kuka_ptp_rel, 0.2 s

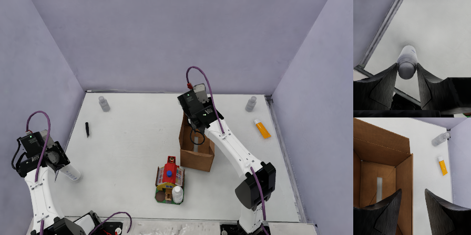R joints 35 107 110 -56 42 11, 421 -154 255, 74 -32 -59, -6 -90 42, 40. L joints 33 66 60 -49 0 -1, 229 459 170, 47 33 -82, 58 -81 0, 35. Camera -86 -35 980, 56 2 -83, 2 -100 -1

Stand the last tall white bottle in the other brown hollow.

R: GRIP(39.7)
L: PTP_REL {A1 -4.32, A2 -2.00, A3 -0.55, A4 -1.51, A5 0.57, A6 0.99}
L: GRIP(0.0)
